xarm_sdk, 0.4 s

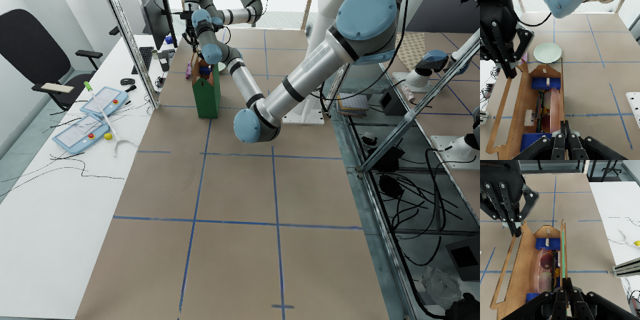R 677 -74 361, 1 50 -87, 100 -2 0, 5. L 562 40 360, -2 -50 -87, -100 3 0, 4. Camera 388 1115 996, 1 -56 -83, -100 -3 1
right.set_servo_cartesian([676.9, -74.2, 360.6, -179.8, -30.0, 88.9])
right.set_gripper_position(49)
left.set_servo_cartesian([561.6, 40.1, 359.8, -180.0, -29.8, -91.9])
left.set_gripper_position(38)

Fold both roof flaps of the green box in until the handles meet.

right.set_servo_cartesian([668.5, -73.9, 357.8, -177.0, -29.8, 87.6])
right.set_gripper_position(0)
left.set_servo_cartesian([571.3, 40.1, 358.6, -177.2, -29.9, -93.2])
left.set_gripper_position(0)
